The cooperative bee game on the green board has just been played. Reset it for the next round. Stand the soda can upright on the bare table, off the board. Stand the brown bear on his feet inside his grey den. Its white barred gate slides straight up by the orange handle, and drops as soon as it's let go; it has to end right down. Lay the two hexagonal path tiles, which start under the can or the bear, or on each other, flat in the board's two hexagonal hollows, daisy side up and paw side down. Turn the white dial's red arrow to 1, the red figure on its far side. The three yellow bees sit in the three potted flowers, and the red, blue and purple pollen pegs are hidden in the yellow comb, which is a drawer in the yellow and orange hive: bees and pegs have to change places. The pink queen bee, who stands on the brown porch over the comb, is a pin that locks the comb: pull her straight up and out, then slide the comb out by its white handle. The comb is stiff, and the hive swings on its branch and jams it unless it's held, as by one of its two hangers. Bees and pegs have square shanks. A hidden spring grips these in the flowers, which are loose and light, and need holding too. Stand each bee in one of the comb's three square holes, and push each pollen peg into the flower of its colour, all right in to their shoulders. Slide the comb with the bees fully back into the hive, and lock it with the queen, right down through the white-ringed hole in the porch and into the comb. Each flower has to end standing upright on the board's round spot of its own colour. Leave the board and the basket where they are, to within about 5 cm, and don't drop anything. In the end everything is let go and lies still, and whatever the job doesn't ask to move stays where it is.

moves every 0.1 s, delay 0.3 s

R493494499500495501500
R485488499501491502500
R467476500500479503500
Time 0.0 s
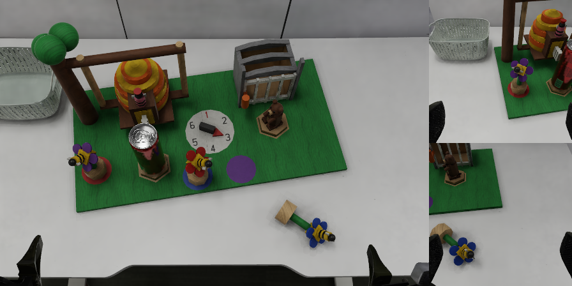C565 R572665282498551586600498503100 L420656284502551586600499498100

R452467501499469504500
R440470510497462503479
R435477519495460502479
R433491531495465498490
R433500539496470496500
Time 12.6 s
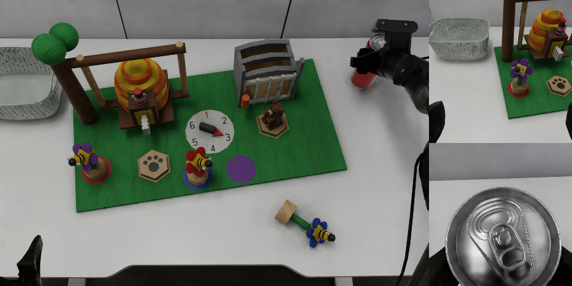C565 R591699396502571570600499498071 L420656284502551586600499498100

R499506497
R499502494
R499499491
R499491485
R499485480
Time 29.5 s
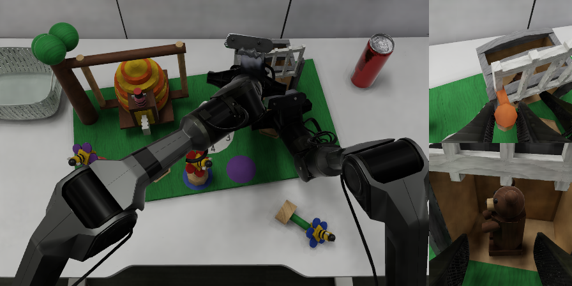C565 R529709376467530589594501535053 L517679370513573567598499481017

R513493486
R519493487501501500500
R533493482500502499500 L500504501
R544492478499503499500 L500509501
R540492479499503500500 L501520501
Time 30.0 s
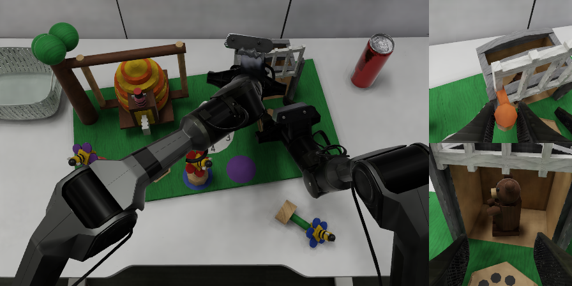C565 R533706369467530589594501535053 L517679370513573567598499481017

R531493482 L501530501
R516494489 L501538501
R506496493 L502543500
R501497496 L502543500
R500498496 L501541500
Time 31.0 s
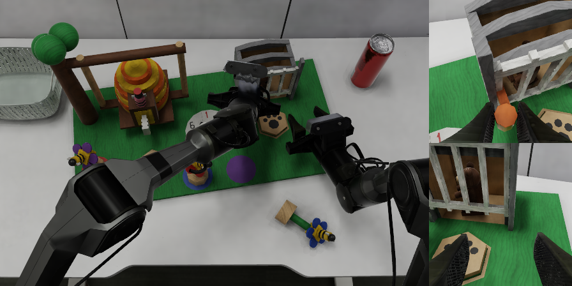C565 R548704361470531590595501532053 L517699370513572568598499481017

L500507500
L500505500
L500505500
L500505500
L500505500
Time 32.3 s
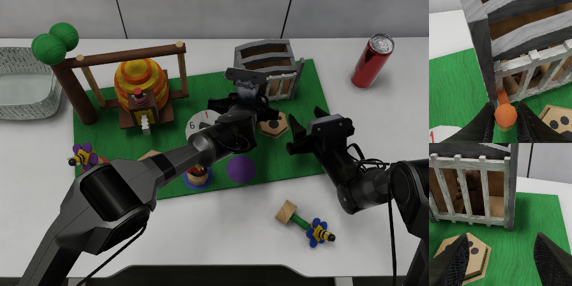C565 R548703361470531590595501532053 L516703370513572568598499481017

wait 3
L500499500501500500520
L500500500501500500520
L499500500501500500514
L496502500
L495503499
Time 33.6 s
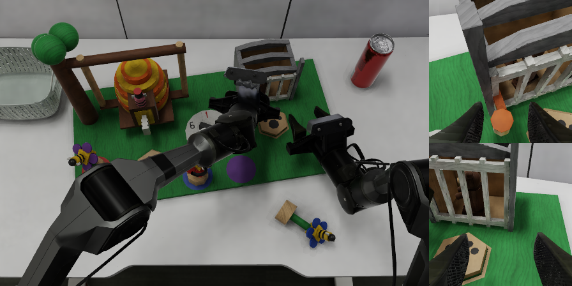C565 R548703361470531590595501532053 L517703370514571569598499481035

R494502500495498499500 L492472478500500500500
R488503501491496498500 L486471475499499501500
R479508502481495497500 L468474474498498502500
R469510503473494495500 L454476473497497503500
R467512500467498493528 L443480473497496503500
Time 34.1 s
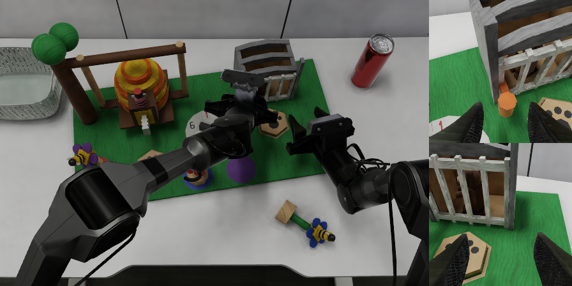C565 R547704361469534589595502532053 L514696364514572568598499481035

R470513497463503491528 L439482475497496503500
R481510493464511488514 L449486481498496503500
R491507490466516485500 L463489486498497502500
R500502490475515485500 L481494492
R505499492482514488500 L492497495
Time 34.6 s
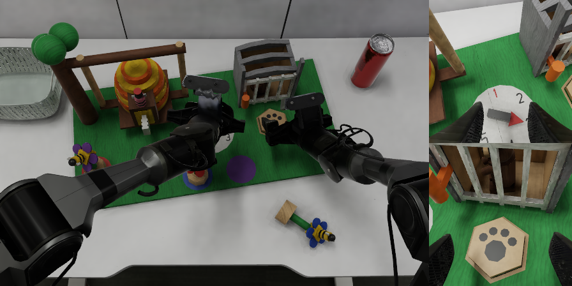C565 R534708362472570565595509531081 L492687354507575566599503486035

R506500495490508492500 L497499496
R504502497495504495500 L498500497
R502502499498501497500 L498500497
L498500497
L498500498
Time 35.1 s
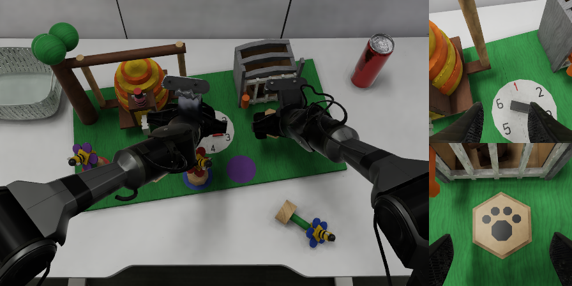C565 R534708359491587549599502514081 L488685353506575566599503487035

hold
hold
hold
hold
hold
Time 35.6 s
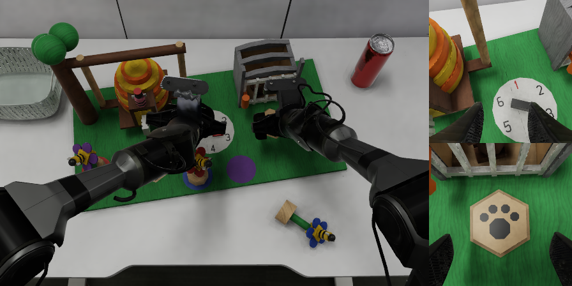C565 R534708359492587549599501514081 L488685352506575565599503487035

hold
R499502501 L502498502502506501500
R499505503 L504497504503512503500
R498512507 L510494506507525506500
R497517510 L514490509511535508500
R497519513 L518487506515543510500
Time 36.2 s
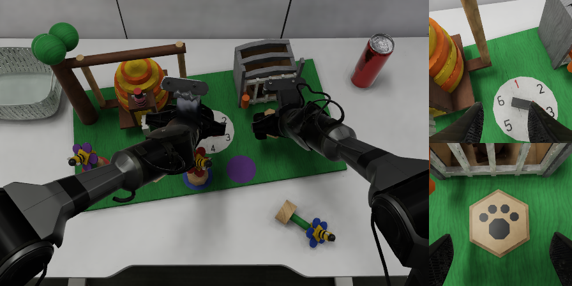C565 R534709359493587548599500514081 L488685352508575565598504483035

R496519515501500502500 L520484502518547510500
R496514513 L520483494521548511540
R497509511 L520482489523548510540
R499503508 L518481481525546509531
R500500506 L517481476526546509511
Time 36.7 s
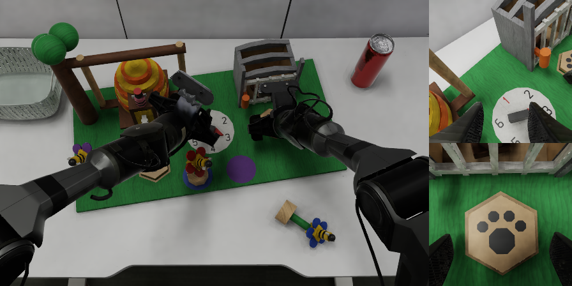C565 R533718362494588546599499515081 L492681354537566566573524436050

R500498505 L515479470529544507500
R500498504 L513478465528543505500
R500498504 L510478458531543503500
R500498504 L508478453532542501500
R500498503 L504478448533539499500
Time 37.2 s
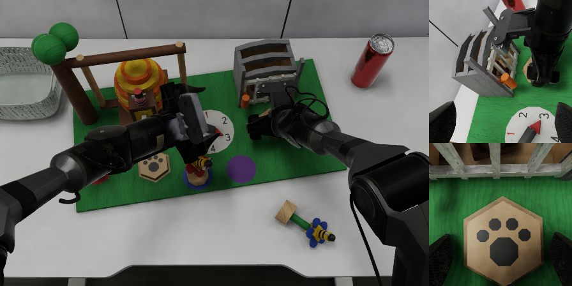C565 R533719363493588547599500515081 L497674344569550553520557420081

L502477447533537497500
R500500501500500500460 L500480456526529496500
R500500500500499500460 L499484466519522496500
R500500500500499500460 L500491479510512497500
R500500499499500500460 L500496489504506498500
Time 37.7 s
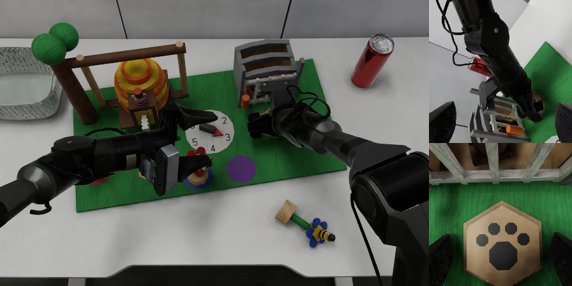C565 R533718364493588548599501515073 L497666327590533530486585448081

R500497499499500500460 L501499495501503499500
R500494499500500500460 L501499497
R500486499499501500490 L501499497
R501478499 L501499498
R500470494495507505490
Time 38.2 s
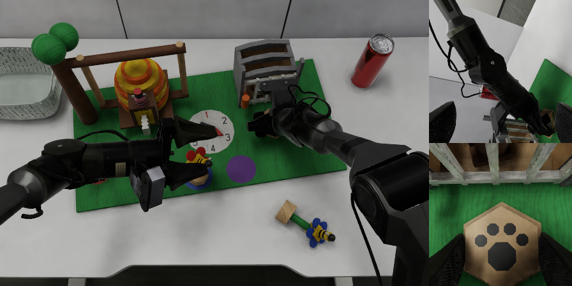C565 R533718364492588548599501515059 L497663321594527521482591463081

R499466489491512509490
R494466478483520518490
R489467469476524525490
R483468462472526530490
R479467459471526533490
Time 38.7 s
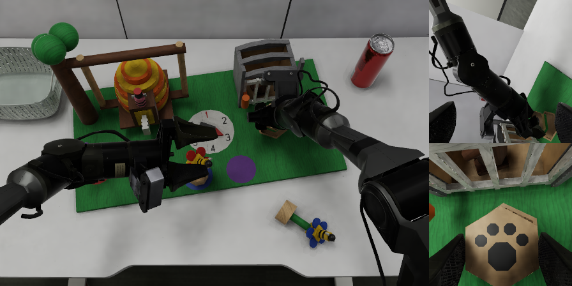C565 R532708362489590542599511503059 L497663320594527519482591463081

R477466459471527534490
R477464460471527534490
R479465460470528533490
R480467458469528533490
R480467459469528532490
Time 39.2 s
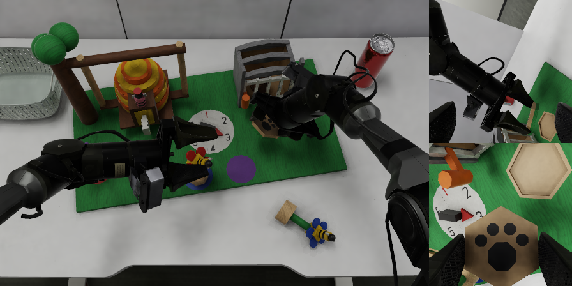C565 R524694349459589520577545456059 L497663320594527519482591462081

R480466459469528532490
R479465460469528532490
R479464461469528533490
R480464463470527533490
R481464465472526532490
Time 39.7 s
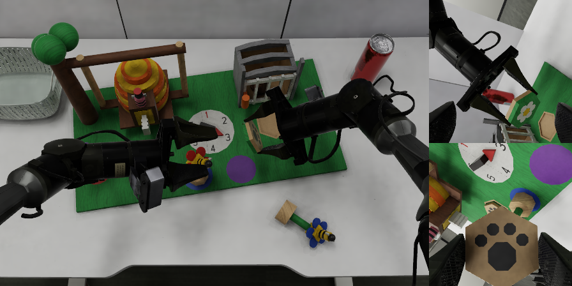C565 R517681336430570513527544414059 L497663321594527519482591462081

R486471473478520526490
R490478479483515520490
R494487487490508512490
R495493492495504507490
R497497494497501503490
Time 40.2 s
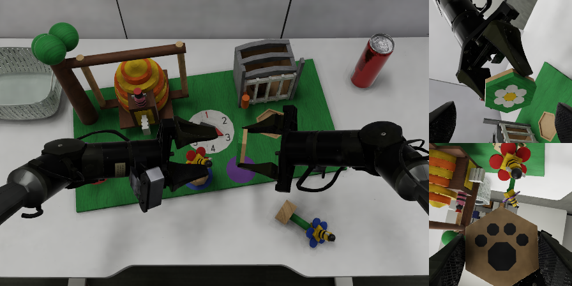C565 R511669325413544523482516403059 L497663321594527519482591462081

R497498494
R497498494
R497498494
R498499495
R498499496
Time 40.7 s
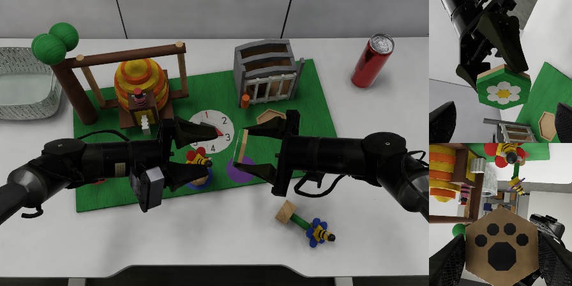C565 R511668324413542525477512403059 L497663321594527519482591462081

R498498497
R499498498
R499499499
hold
hold
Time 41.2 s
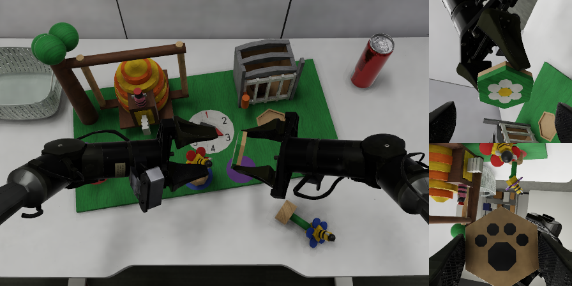C565 R510668323412541525477510403059 L497663321594527519482591462081

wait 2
L503501501
L506502502
L513504504500499499500
L519505506
L522505508500499498500
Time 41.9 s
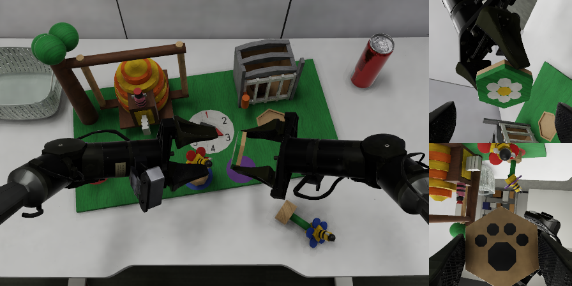C565 R510668323412541524478510403059 L497663321594527519482591462081

L523506510
L519505508
L514504506
L508502504
L504501503
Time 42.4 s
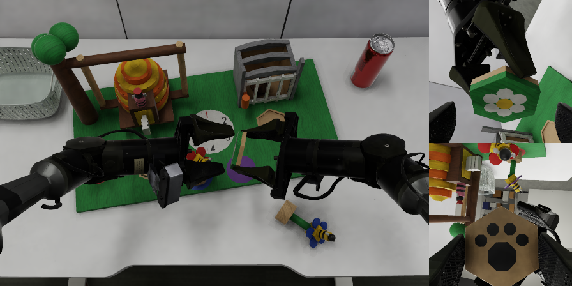C565 R510668323412541524478510403059 L506666323595525518484591461081

L502500502
hold
hold
hold
hold
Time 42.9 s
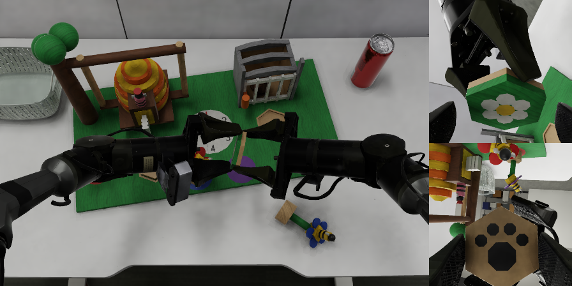C565 R510668323412541524478510403059 L508666324595525519484591461081

hold
L500500500501499500460
L500500500501500500460
L500500500500500500460
L499500499500500500460
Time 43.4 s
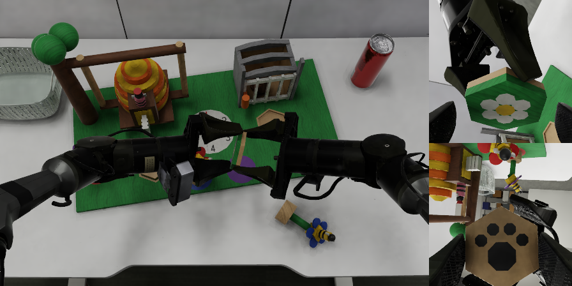C565 R510668323412541524478510403059 L508666324595525520484591462066

L499500499500500500460
L499500499500500500460
hold
hold
hold
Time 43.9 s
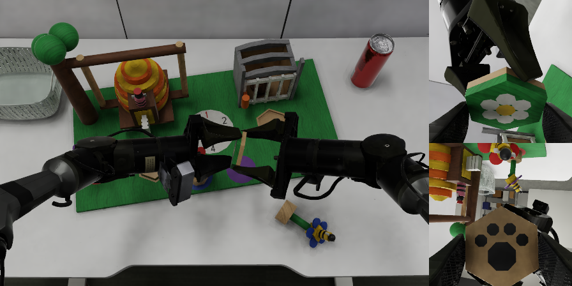C565 R510668323412541524478510403059 L508666324595525520484591462059

hold
R500500500500500500524
R500500500500500500524
R500500500500500500519
hold
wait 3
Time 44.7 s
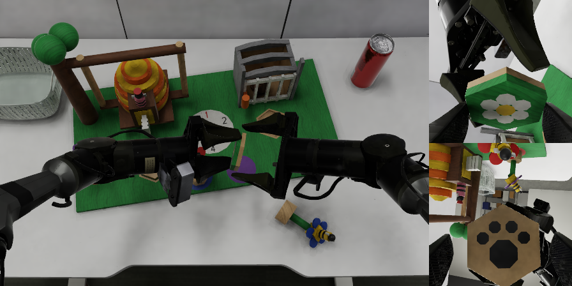C565 R510668323412541524478510403082 L508667324595525520484591462059

R504498499
R507497498
R515493496
R523490494
R527489492
R527490490
R522493491
R517495492
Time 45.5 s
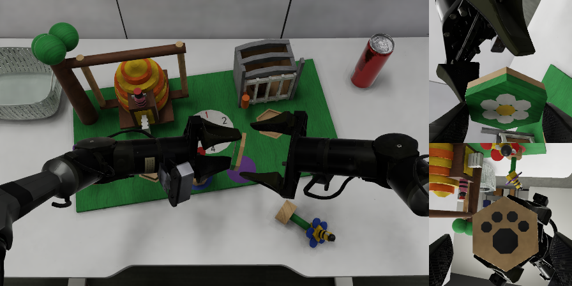C565 R516664322412540525477510403082 L508667324595525520484591462059

R517493496501502498500 L501507497504499504490
R519489500502505497500 L502514494508499508490
R529479504504509495500 L501533489516500519490
R538471507506513494500 L500549486521500528490
R536472507506512494500 L497563485524503537490
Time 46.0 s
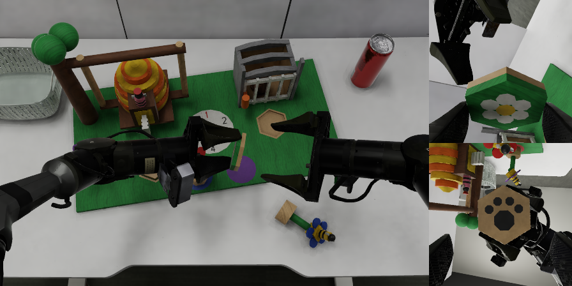C565 R523660320412540527476511404082 L508668323594527521481592465059

R529477505505510495500 L494569486524505542490
R517487503503505496500 L490569488521507545490
R509493501502503497500 L487570489519509547490
R505496501 L484564488517510548490
R503497501 L484556489516511548490
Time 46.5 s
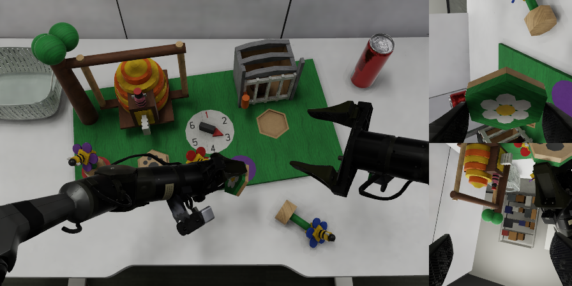C565 R535651322419543541463517409082 L507689317575559531439579496059

R503497501 L485543485514511546490
R503497502 L485535480512511546490
R503498502 L488523478508508537490
R502499502 L490514480505505529490
R502500501 L492508489502503517490
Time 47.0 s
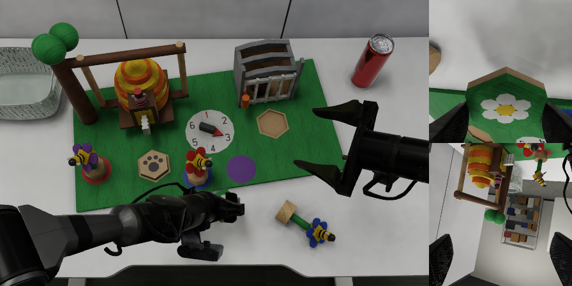C565 R535651321420543541463518409082 L502710310532586539406525522059

L494505495501502510490
L495504499501501506490
L497504500501501504490
L498504500501501503490
L498504500501501503490
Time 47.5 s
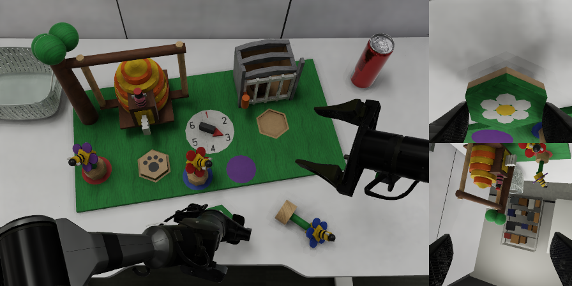C565 R536650322420544542463519409082 L500713305514590542404503526059

L499503500
hold
hold
hold
hold
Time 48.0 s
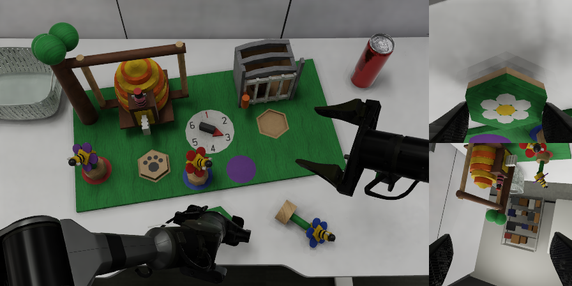C565 R536650322421544542463519409082 L500714305512590542404501526059

hold
hold
L500503501
L500505501
L500511502500500501490
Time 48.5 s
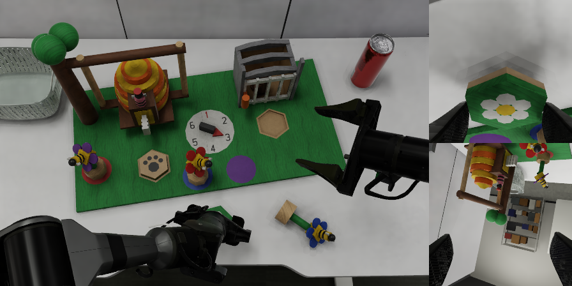C565 R536650322421544542462519409082 L500714305512590542404501527059

L501515502
L502514501
L502511501500500500490
L502506501
L502503501
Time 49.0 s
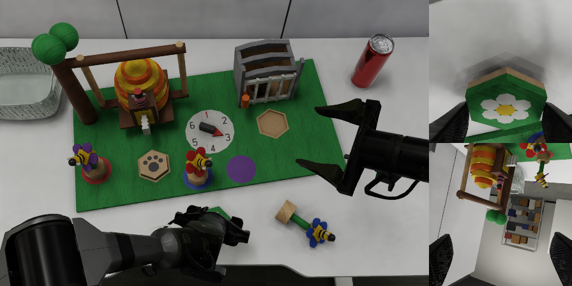C565 R536650322421544542462519409082 L499718305509590543404497526059

L502502500
L501502500
L501502499
L501502499
L501502500
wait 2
R498506498502496497500 L500501500499500500517
R496512497505492493500 L500501499499500500517
R490523492512482487500 L500497498499500500514
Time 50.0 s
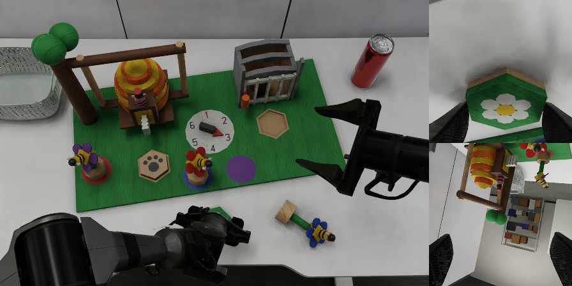C565 R536650322421544542462519409082 L500719306510590543404498526059

R485534489517474482500 L499491497
R481539488523468479500 L498480494
R478540487527466478500 L497471492
R476539487529465478500 L492463492501495498500
R475538488530465479500 L486460492501492496500
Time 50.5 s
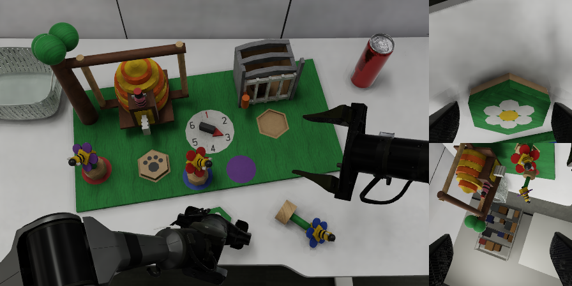C565 R532658319420552531490539409082 L500719305510590541404498527075

R475538488530465479500 L473457498500481490500
R475539487530465479500 L462457503499473486500
R476540486529464478500 L452457509498464482500
R478542485528464477500 L447457512498459479500
R481544484527464475500 L445458513497457478500
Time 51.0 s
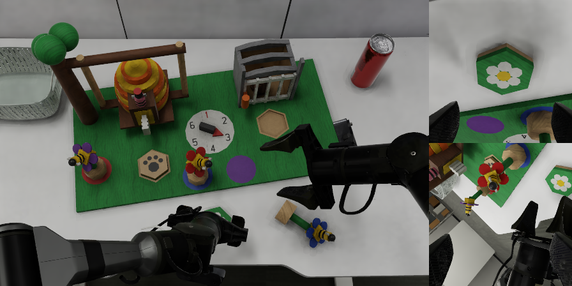C565 R522672315426566517545566441082 L495703303514589544401509513075

R483545484527464474500 L445458513497456477500
R486545485526465473500 L446459512497457477500
R487544486526465473500 L446459511497457477500
R487543488527465474500 L447461509497459477500
R486542490527465474500 L449463508497460478500
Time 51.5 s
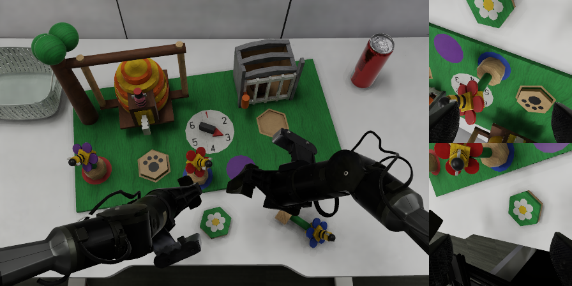C565 R512688308445583512583555498082 L476684311515585550418540458075

R482538491526467478500 L460472504497469483500
R479533491525467481500 L471478502498477487500
R480525491520474488500 L485486500499487492500
R483518491514480492500 L493492498499493495500
R490511494508489496500 L497495497499496497500
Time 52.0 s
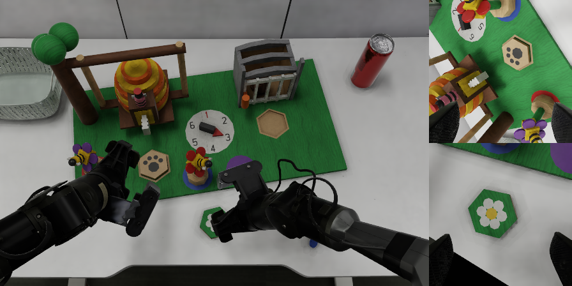C565 R506705303469592523583514554082 L458671316511583555460554426075

R495507496503494498500 L497495497499497498500
R499505498 L498495497500498498500
R500504497 L498495497
R500504497 L498496498
R500504497 L499498499
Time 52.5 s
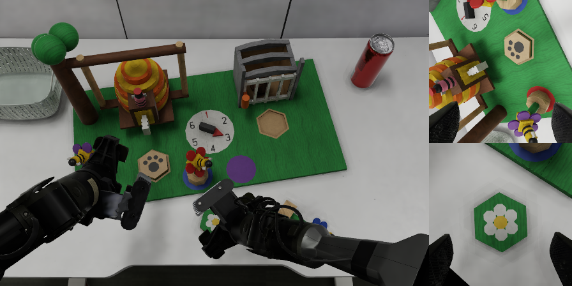C565 R502708302471591530574501568082 L456670316511583555466555424075

R500503498
R500502498
hold
hold
hold
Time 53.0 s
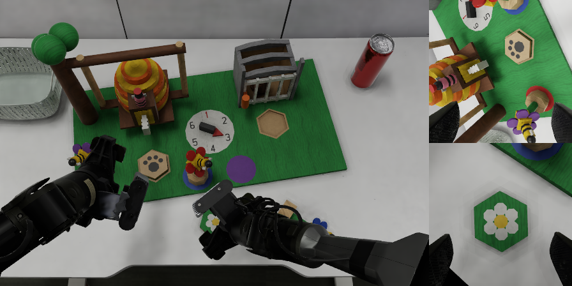C565 R502709302471591529573501569082 L456669315511583555467555423075

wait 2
R499503501
R498506502
R495512505
R493517508
R492519510
R490518511
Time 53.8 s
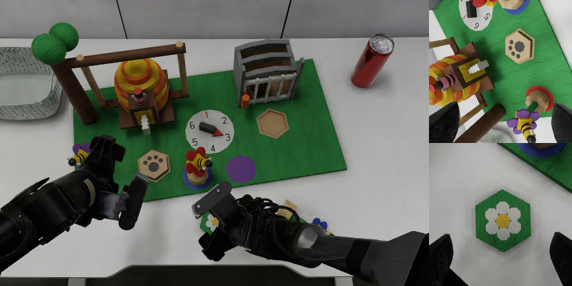C565 R501711302471592528572501569082 L456669316511583555467555423075

R490512512
R491507511
R494502509
R496499507
R496497506
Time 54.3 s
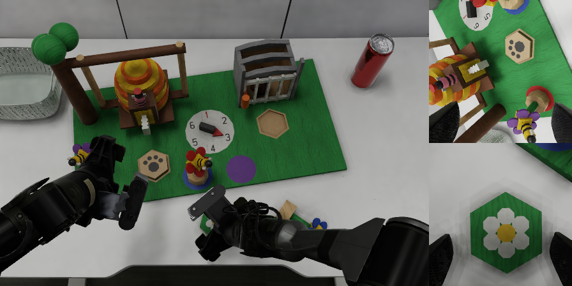C565 R499720303472592528572501570082 L456669316511583555467555423075

R497496506
R497496506
R497496506
R497497505
R499498503
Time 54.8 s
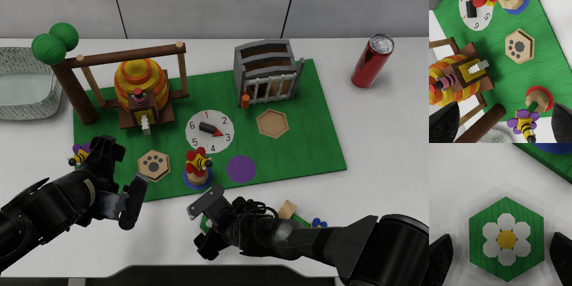C565 R499720304472592528572501569082 L456669316511583555467555423075

R500499502501500500460
R500500501500499500460
R500500500500500500460
R500500500500499500460
R500500499500500500460
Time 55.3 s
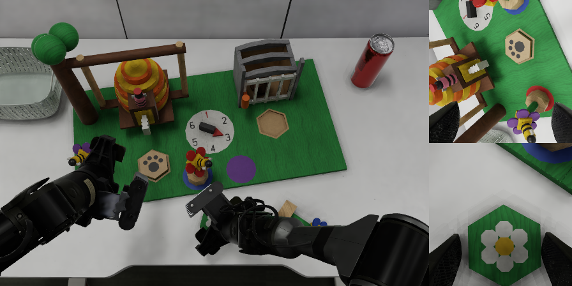C565 R498720305471591529572501569059 L456669316511583555467555423075

R500500499500500500460
hold
hold
R500497500
R500494500
